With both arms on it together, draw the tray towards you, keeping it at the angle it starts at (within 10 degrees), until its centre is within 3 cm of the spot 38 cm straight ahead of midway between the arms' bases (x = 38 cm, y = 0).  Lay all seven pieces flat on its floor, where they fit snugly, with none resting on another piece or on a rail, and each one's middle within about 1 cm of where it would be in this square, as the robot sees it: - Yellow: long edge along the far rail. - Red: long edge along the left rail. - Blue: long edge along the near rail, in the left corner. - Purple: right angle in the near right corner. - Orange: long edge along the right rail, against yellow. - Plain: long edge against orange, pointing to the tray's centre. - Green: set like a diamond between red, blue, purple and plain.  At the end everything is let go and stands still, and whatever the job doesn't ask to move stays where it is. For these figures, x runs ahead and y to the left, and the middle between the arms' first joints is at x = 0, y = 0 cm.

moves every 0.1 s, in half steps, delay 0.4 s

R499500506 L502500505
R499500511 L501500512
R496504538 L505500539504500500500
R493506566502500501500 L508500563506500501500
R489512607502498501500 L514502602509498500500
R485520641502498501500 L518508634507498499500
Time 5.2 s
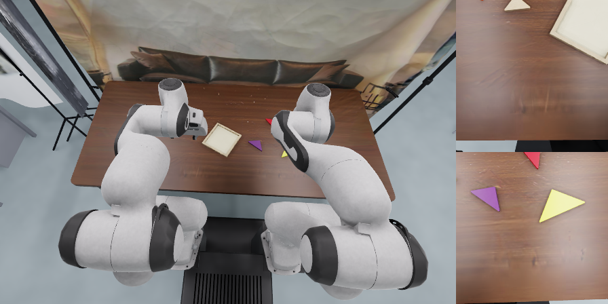C561 R573708378502600502600499493079e566622264 L462711381501600496600499493078e455622270

R479528665 L522512656506496501500
R475532677496498503500 L526516667506496501500
R474532662495498504500 L526518653504496500500
R475530643 L523518636503496499500
R478524603 L517516597
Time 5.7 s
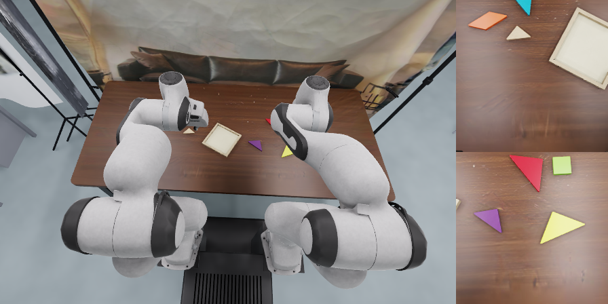C561 R573706393502600508600498494079e566619275 L463708396501600506600500493078e455619280

R482516569498502504500 L511512565
R482510538 L509508534
R484506518 L507506517
R485504508 L507504508
R486506506 L506506505
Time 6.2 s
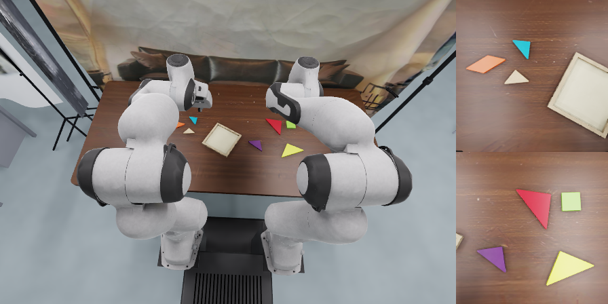C561 R571710417502600507600499497079e568616300 L466710419501600510600500494078e457616301

R486506506 L506506505
R488506505 L506506505
R493506505 L506506505
R497506505 L506506505
R500504504 L504504505
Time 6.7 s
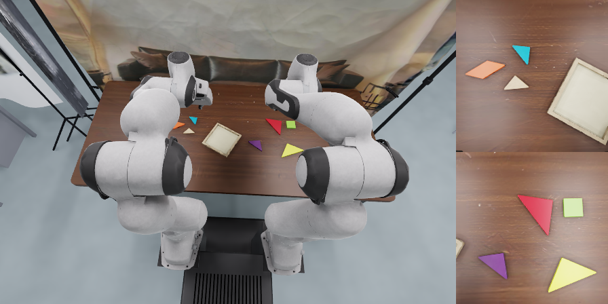C561 R570710418501600507600499496079e568616303 L466710420501600510600500494078e457616304

R503502504 L503502504
R501500503
hold
hold
hold
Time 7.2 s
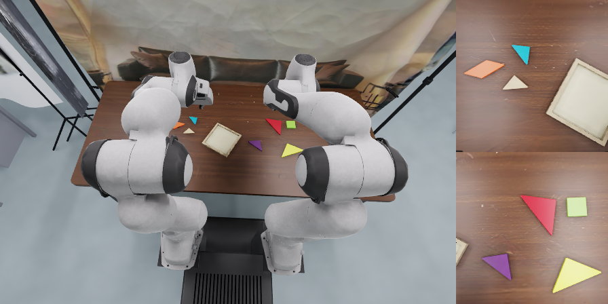C561 R569711418500600507600500495079e568616303 L467711420501600509600500495078e457616305

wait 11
R498502499500500500460 L502502496502502501460
R496506498500502500460 L502504496502502501460
R479520501500506500467 L505520498500508500467
R464536504498512499489 L509536500500512500488
R435568509497520501509 L516566504497522501508
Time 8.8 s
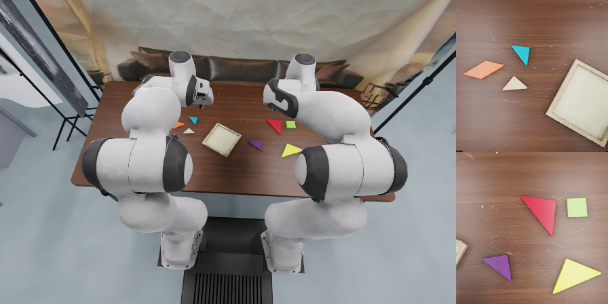C561 R569711419500600507600500495063e568616304 L467711421501600509600500495063e458616306

R410596512496526500500 L520594508497530501500
R387628513496532500500 L528628512495538502500
R373648515494536499500 L531650514493544501500
R368664515494538499500 L533668515493548501500
R368672515493540496500 L536676514493550501500
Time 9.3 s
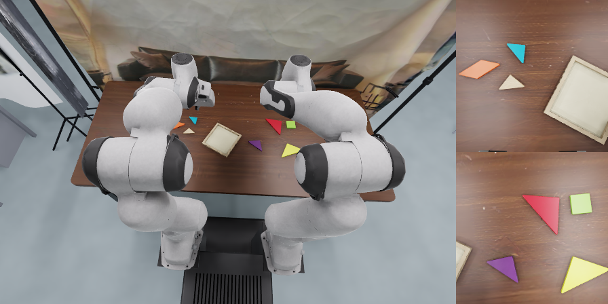C561 R560718420500600506599501484029e566618311 L470717420501600508599500487029e458617311

R381670517495536497500 L534674513493546501500
R390664521495534497500 L533670510495544502500
R413646524496526498500 L528650510496536500500
R431630525499520497500 L523632512497532501500
R458602525500512496500 L517604516499524502500
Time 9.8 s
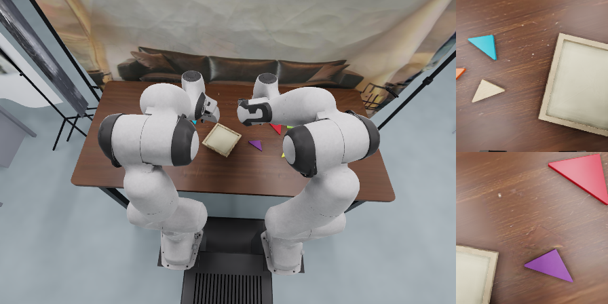C561 R537744420500600501592501460029e562623327 L475742421501600502593500464029e461621327

R477578522502506496500 L511582517502518501500
R492548520 L507554517504514502500
R500528518 L503534515504512502500
R502512514505498496500 L502518513504512502500
R502504513505498496500 L501510512504512502500
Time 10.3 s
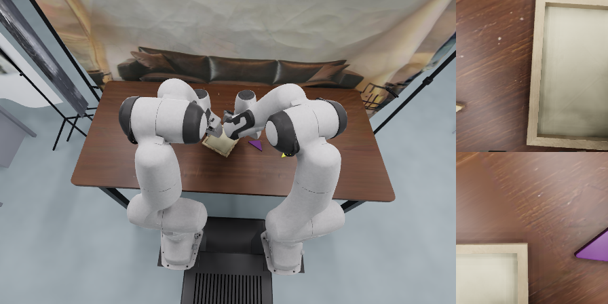C561 R524768421499600498585500447029e556634345 L479766420501600498588498452029e464629344

R502502510505496496500 L502508510504512502500
R500502509505496496500 L500510509504512502500
R501504507505496496500 L500510509504512502500
R501504507505496496500 L501510507504508502500
R499504506 L499510506
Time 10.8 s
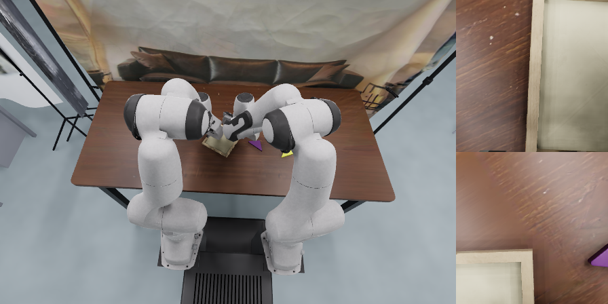C561 R524770422499600498584500446029e555636348 L479769421501600499587498451029e464631348

R500504504 L500506504
R498504504 L499504502
R501504503
hold
hold
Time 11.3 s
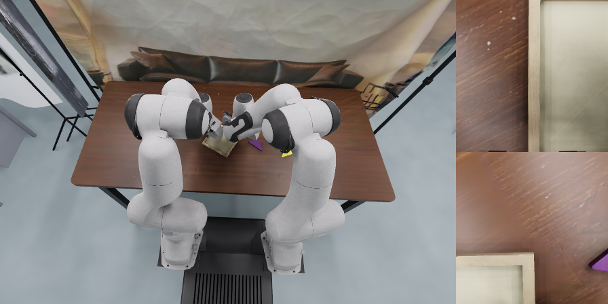C561 R524770423501600500585499447029e555636348 L479770422500600500585500447029e465632349

hold
hold
hold
hold
hold
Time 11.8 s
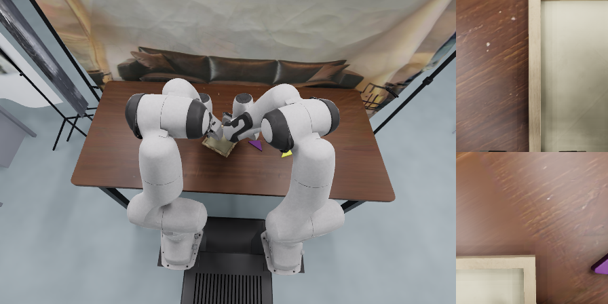C561 R524771423501600500585499447029e554637349 L479770422500600500585500447029e465632349

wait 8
R498502499 L500500500
R498506499 L500506500
R496510498 L498512499
R496516498 L499516497
R495522497 L499522497
R494526499 L499528497
R494522499 L499528497
R495522502 L499532497
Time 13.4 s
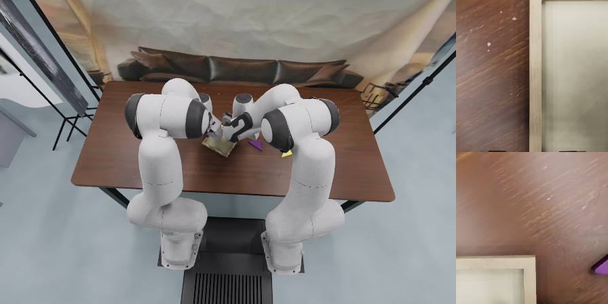C561 R524771423501600500585499447029e554637349 L479770422500600500585500447029e464632349

R496520503 L498532499
R495522504 L498534499
R497524505 L498534499
R497522505 L499532502
R497522505 L499532502
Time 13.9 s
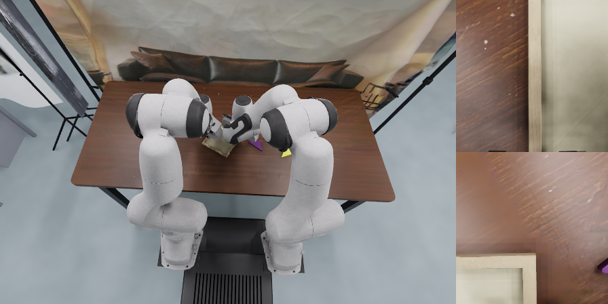C561 R523775422500600500585500447029e554639351 L479773422500600500585500447029e465633351

R497522505 L498532504
R498524504 L497534505
R498524504 L499534506
R500522504 L498532508
R499520506 L498530508
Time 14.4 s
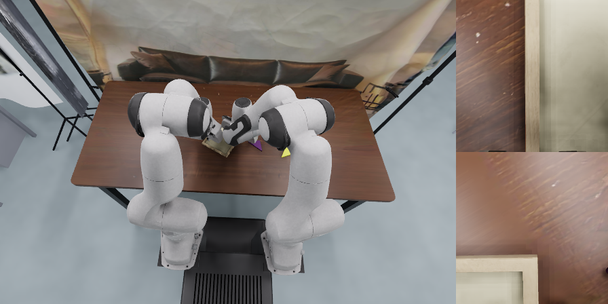C561 R523778422500600500585500447029e553641353 L479776421501600500585500447029e465635353

R499516506 L497528510
R499514506 L497524510
R497512505 L497524510
R497510505 L497522510
R498510504 L497522510
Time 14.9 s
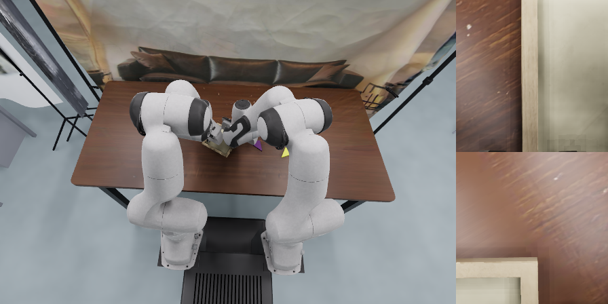C561 R523781422500600500585500447029e553642354 L479779420501600500585500447029e465636354

R500510504 L497522510
R500510504 L497520510
R500510504 L497520510
R500510504 L497520510
R498512504 L497522510
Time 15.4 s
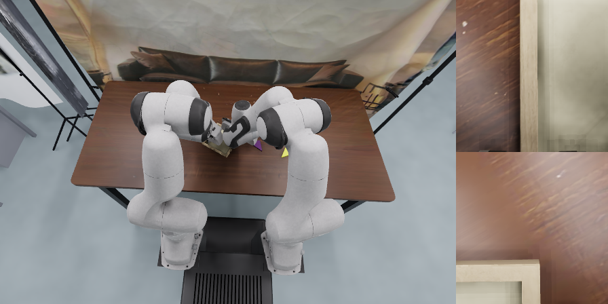C561 R523782422500600500585500447029e552643355 L479780420501600500585500447029e465637355

R498512504 L497522510
R498512504 L498516508
R498512504 L500510504
R498512504 L500508504
R498512504 L499508502
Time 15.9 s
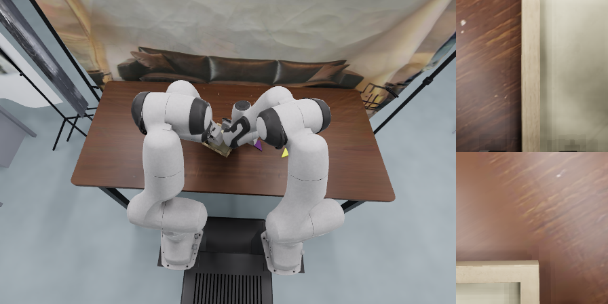C561 R523782422500600500585500448029e552643355 L479782421501600500585500447029e465638356

R500500500 L500500500
hold
hold
hold
R498500499500500500495 L500500500500500500495
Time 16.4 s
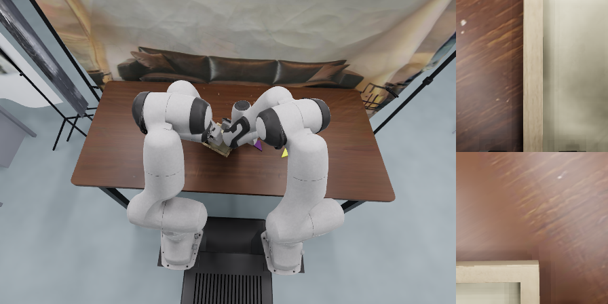C561 R523782422501600500585500448029e552643355 L479782421501600500585500447029e465639357

R497498501499498502495 L500500500497498501495
R497498501499498502495 L498500499497498501495
R500498500497498501495 L500500500497500501495
R500498500497498501495 L501500498497500501495
R500498500497498501495 L501500498498500499495
R505492496497498501495 L501496494498500499495
R506486492497498501495 L505492491498500499495
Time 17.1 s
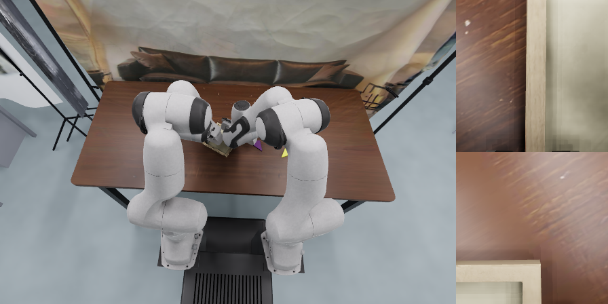C561 R522782423500600500585500448014e552644355 L479782422500600501585500448013e465639357

R512480481497498501495 L507484481498500499495
R518472473497498501495 L514476473498500499495
R525470461497498501495 L520470461498500499495
R532470447497498501508 L528466447498500499508
R539472434 L533466436
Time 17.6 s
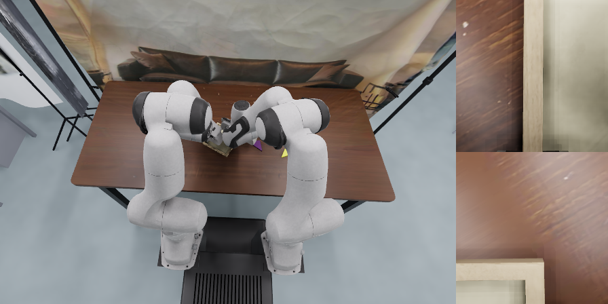C561 R522782423500600501585500448010e552643355 L479782422500600500585500448010e466639357

R542476427 L537468429
R544476424 L540472424
R545476422 L540476424
R545472422 L541480422
R545472422 L541478422
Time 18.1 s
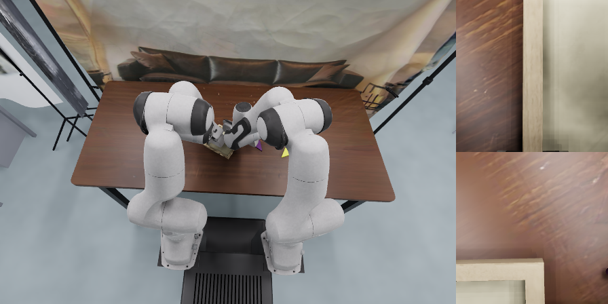C561 R526782417501600499585499447010e553641353 L483782416500600498585499447010e468637355

R545474422 L540480424
R542478425 L536484426
R533482441 L529486441
R529486445 L524490445
R525486452 L521486450
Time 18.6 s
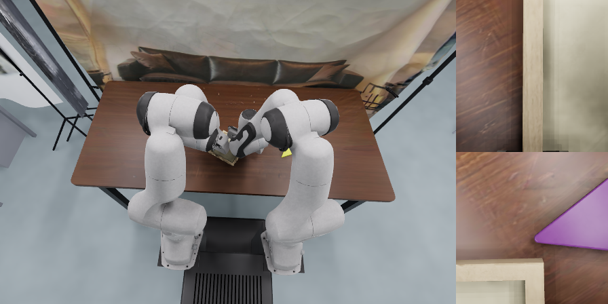C561 R532782407501600499585499447010e555638350 L489782406500600499585499448010e470635352

R525488452 L521484452
R520488457 L516482456
R520492458 L515486458
R520490458 L514490460
R520490458 L517490459
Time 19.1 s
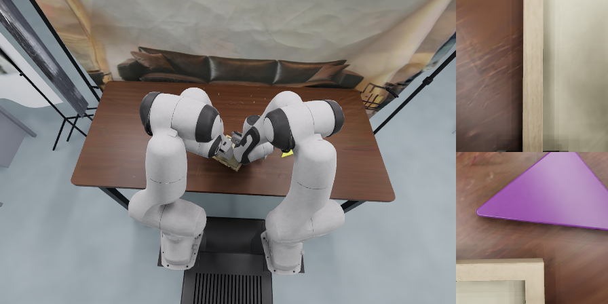C561 R536782401500600500585500447010e556635347 L493782400500600499585499448010e473634350

R520486458 L516494461
R520482458 L515490458e510486476
R520480457 L516488456
R519480460 L514488460
R515476467 L510492467
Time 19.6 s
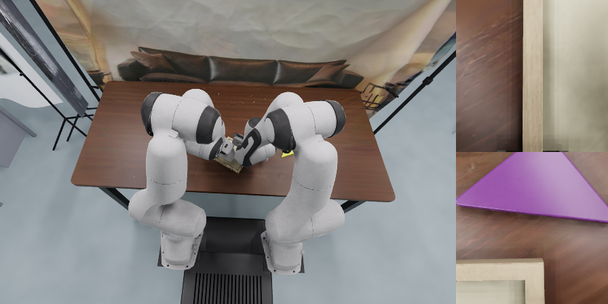C561 R537782399500600500585500447010e557635347 L494782398500600499585499447010e474633349

R512480472 L508492472
R510480476 L504490475
R500500500500500500500 L500500500500500500500
hold
hold
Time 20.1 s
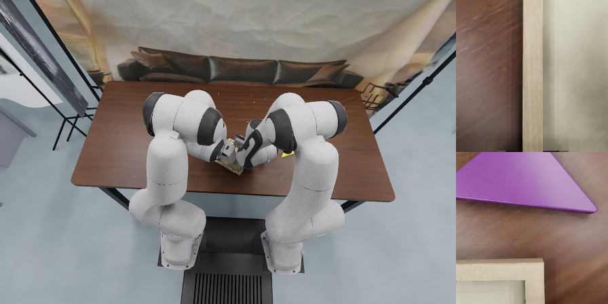C561 R539782396500600499585499447010e557634346 L495782396500600499585500447010e475633348

hold
hold
hold
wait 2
R500498500500500500524 L500498500500500500524
R500498500500500500524 L500498500500500500524
